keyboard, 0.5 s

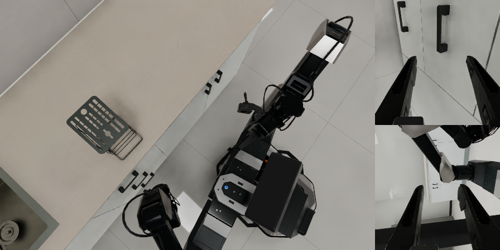R 164 675 90, -76 16 -63, 11 99 12, 37. L -171 1039 -81, -55 80 23, -63 -58 51, 59. Camera 802, 0 97 23, 100 0 0

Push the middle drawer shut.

esc
